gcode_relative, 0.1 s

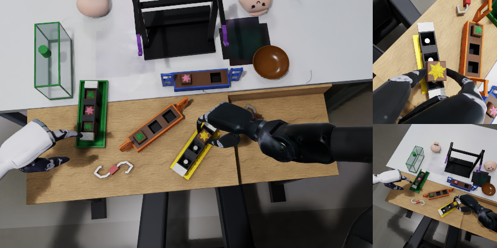R 398 -37 126, -21 48 -85, 74 65 18, 27, tips -3 94 168, -4 140 185, -15 93 120, -33 96 122, -55 97 120. L 372 265 228, -7 -59 -81, 72 -59 37, 52, tips -1 102 160, -1 177 166, 8 104 106, 27 105 107, 46 109 109. Camera 223 20 1014, 23 -2 -97, -7 -100 0

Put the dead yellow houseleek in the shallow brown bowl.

T1 G91 G1 X12.3 Y-11.6 Z0.3 A-0.1 B0.0 C-2.4 S0.0
T2 G91 G1 X0.0 Y0.0 Z0.0 A0.0 B0.0 C0.0 S56.8
